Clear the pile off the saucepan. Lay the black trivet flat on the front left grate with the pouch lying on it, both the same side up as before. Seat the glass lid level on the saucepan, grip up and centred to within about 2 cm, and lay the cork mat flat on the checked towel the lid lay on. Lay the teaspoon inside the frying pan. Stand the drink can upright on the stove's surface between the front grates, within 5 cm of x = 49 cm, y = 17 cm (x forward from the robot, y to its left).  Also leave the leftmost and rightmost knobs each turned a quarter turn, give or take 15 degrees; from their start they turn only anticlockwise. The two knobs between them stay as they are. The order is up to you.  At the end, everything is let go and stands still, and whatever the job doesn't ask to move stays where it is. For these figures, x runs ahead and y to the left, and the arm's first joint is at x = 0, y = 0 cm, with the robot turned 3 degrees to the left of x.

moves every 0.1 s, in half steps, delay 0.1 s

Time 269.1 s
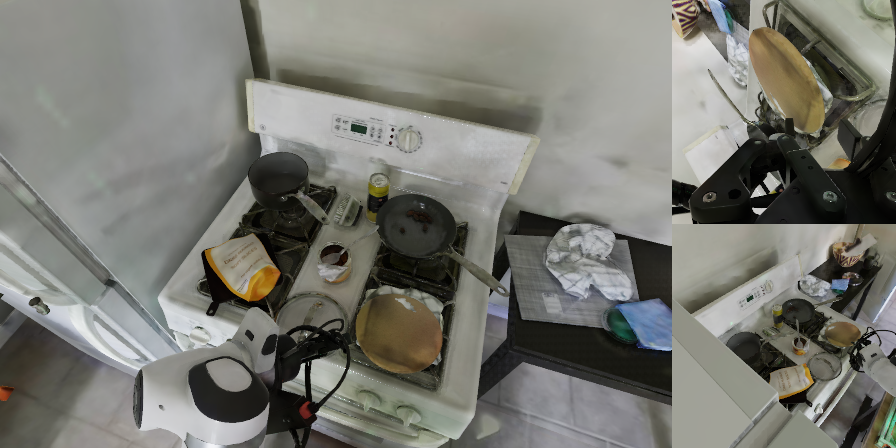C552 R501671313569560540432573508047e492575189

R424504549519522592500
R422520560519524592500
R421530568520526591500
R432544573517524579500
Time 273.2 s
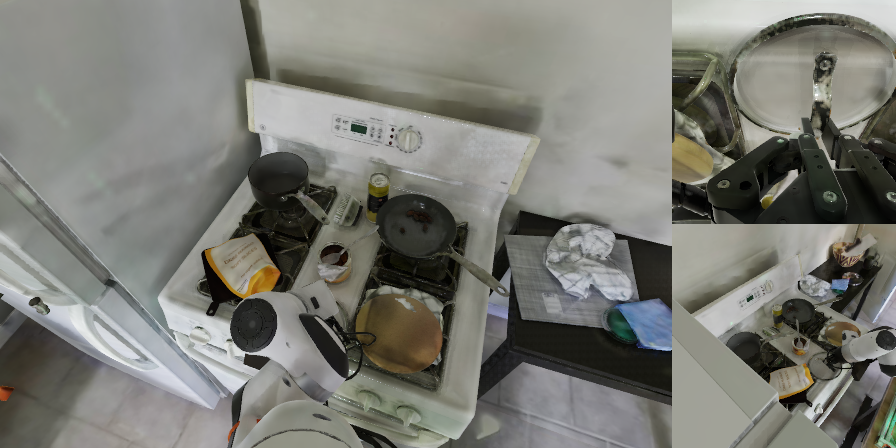C552 R487691336515589544406499535016e493571215

hold
hold
hold
hold
hold
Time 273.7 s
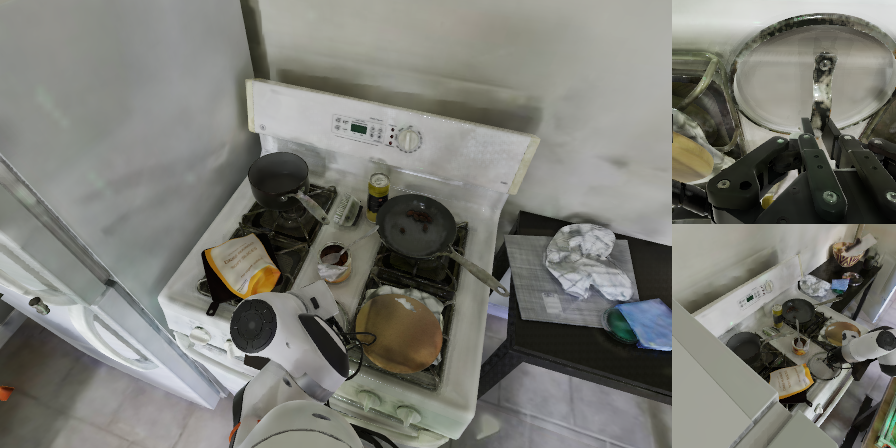C552 R487691336515588544406499535016e493571215

hold
R500478500
R502454499
R503408498
R503364493
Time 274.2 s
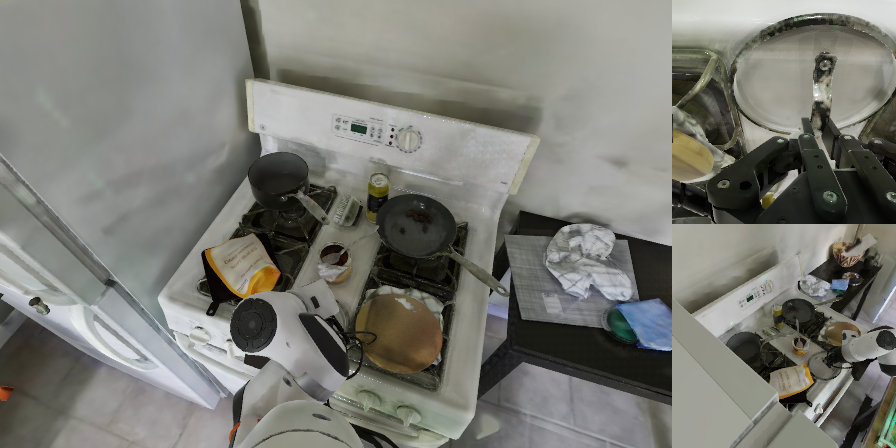C552 R487690336516588544406499535016e493571213

R501328487
R497312478
R491316491500492503490
R484326509498490504490
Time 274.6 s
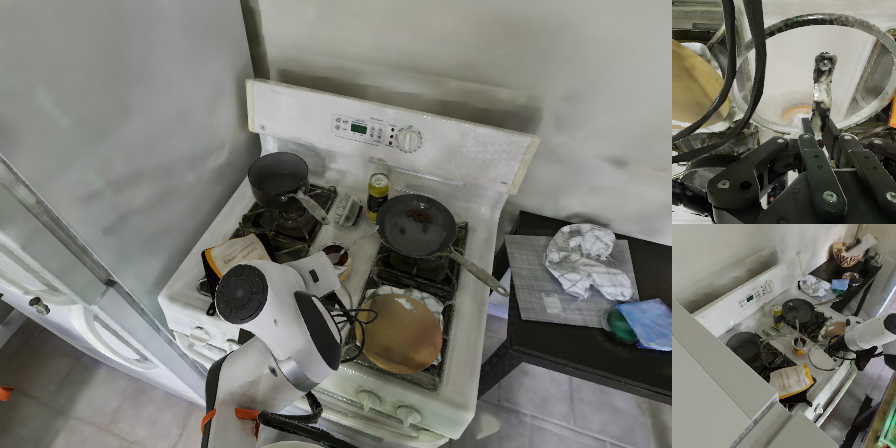C552 R489669338518587545407500536016e496572202

R468374559498484504490
R455418606498478504490
R445464644497474502490
R442494671496474501490
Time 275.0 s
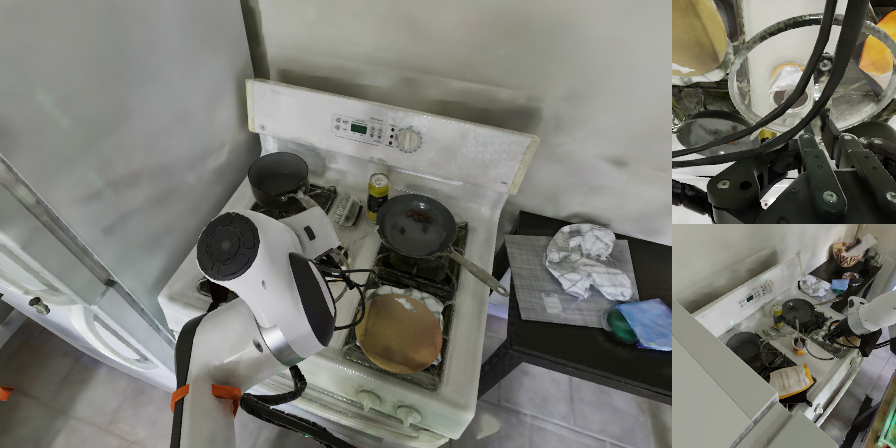C552 R486648346514586549405498530016e498573200

R439504690500472500490
R439506698502472499490
R440500699503472498490
R440494699504472499490
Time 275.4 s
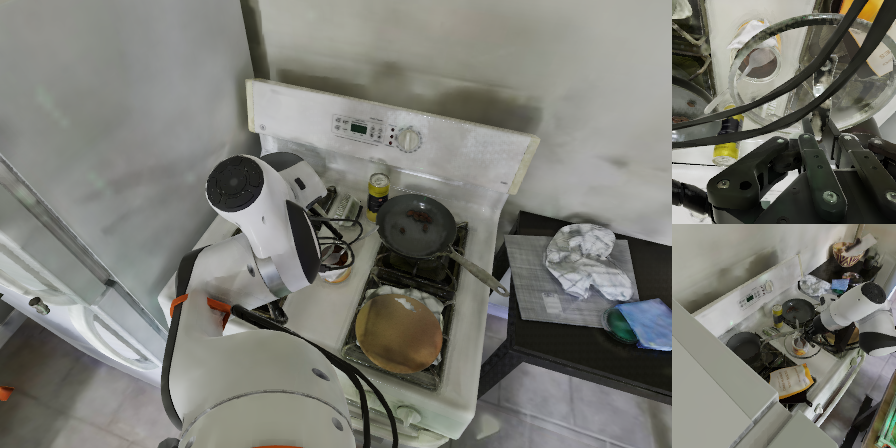C552 R479649369508586551402498519016e491572222

R440490699506472498490
R440486699506472498490
R441486701508472497490
R441486701506472498490
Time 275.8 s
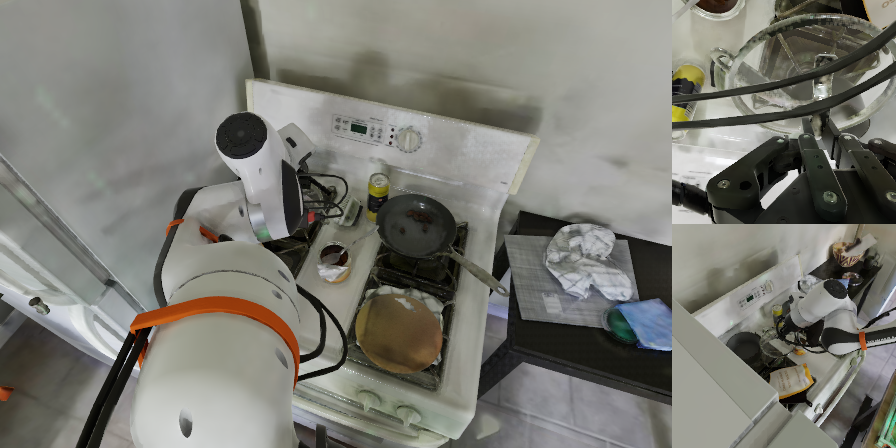C552 R471650395502585553400498507016e481578245

R443490697506474498490
R441494694504472499490
R447520657504476502490
R455544623504480502490
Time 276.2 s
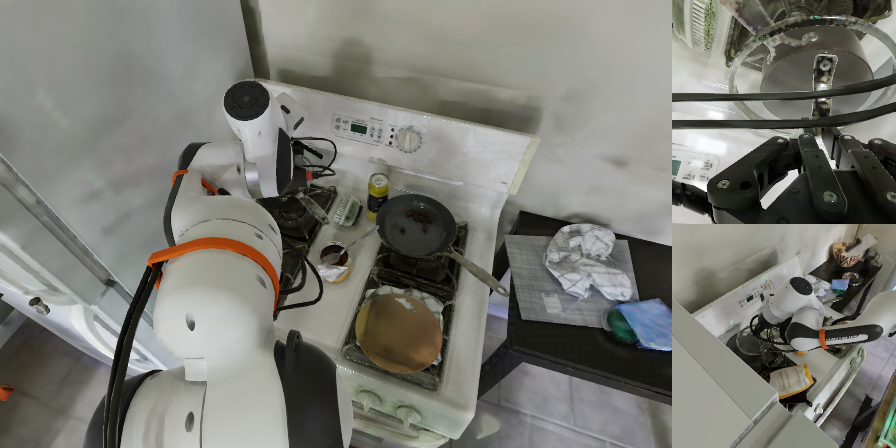C552 R466651418498583555400500497016e476589264

R464548577504486502490
R471542542501490502490
R475514523502492503490
R476488515503492505490
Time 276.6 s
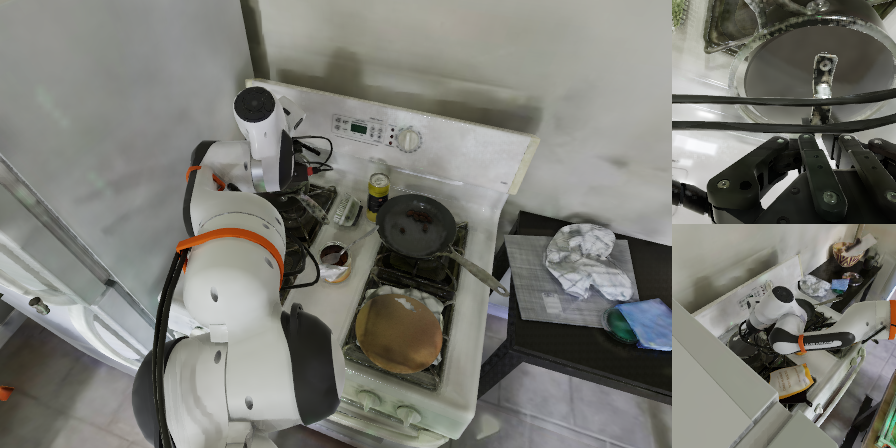C552 R463662432496583555400501492016e475603278

R479476508503492505490
R479476505502492503490
R481476504502494503490
R480478502502494503490
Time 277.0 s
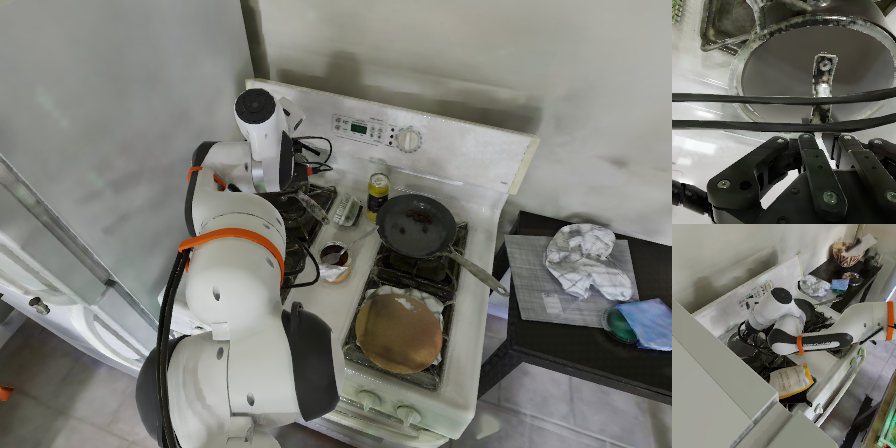C552 R463663433496583556400501492016e475605279

R480480502502494503490
R480480502502494503490
R480480502502494503490
R480480502502494503490
R480480502502494503490
R481482501502494503490
R486486500
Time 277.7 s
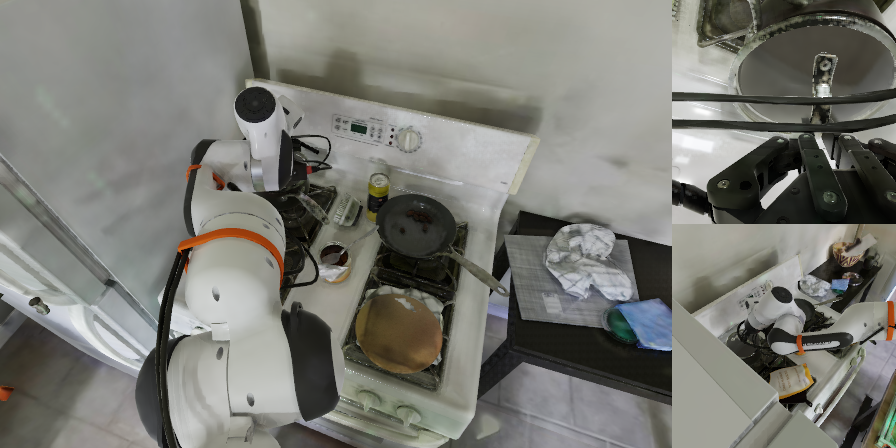C552 R462662433495583556400500491016e475605279

R492494499
R496498498
R498498497
R498498497
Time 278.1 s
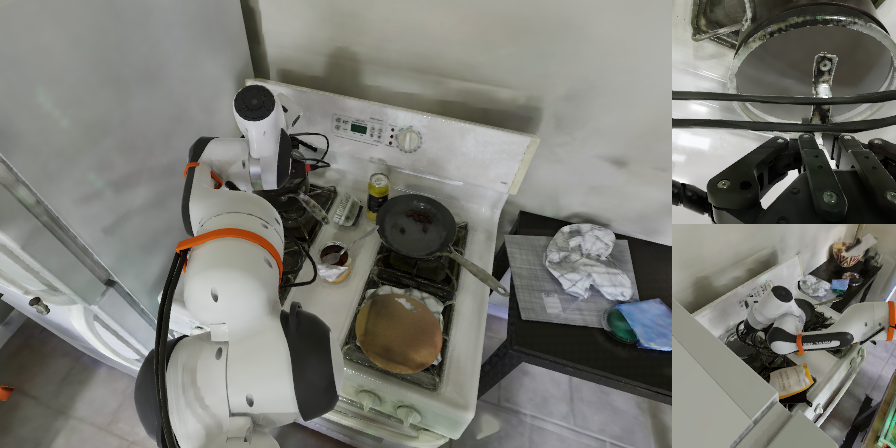C552 R461660434493582557401499489016e475605279

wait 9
R502506496
R501512494
R500518493
R501524492
R500522493
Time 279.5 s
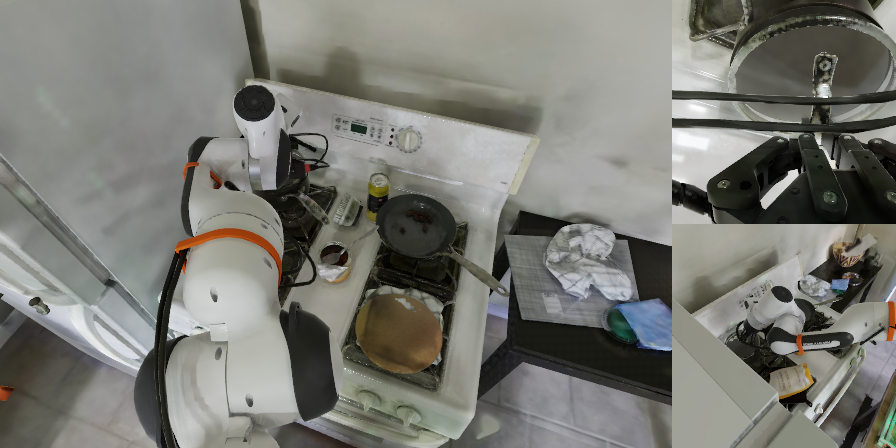C552 R460661433493582556401499489016e474605279

R501516494
R500510497500500500529
R502508499502500499529
R502506499502500499529
